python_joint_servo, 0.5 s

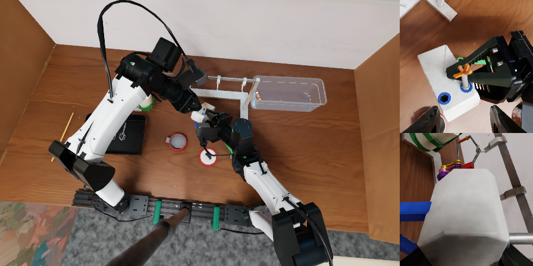R joints 25 74 29 28 -23 -66, 331 -42 201, 66 70 -27, 53 -17 83, 41. L joints -27 104 111 -74 30 14, 326 -5 293, 11 -60 -79, -75 -57 33, 38. Camera 17 -44 871, 34 2 -94, 10 -100 1
right.servo_j([0.428, 1.298, 0.515, 0.492, -0.405, -1.152])
right.gripper.move(0.041)
left.servo_j([-0.467, 1.810, 1.938, -1.298, 0.521, 0.238])
left.gripper.move(0.038)

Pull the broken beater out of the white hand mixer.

right.servo_j([0.428, 1.298, 0.515, 0.493, -0.405, -1.152])
right.gripper.move(0.000)
left.servo_j([-0.513, 1.812, 1.825, -1.162, 0.503, 0.194])
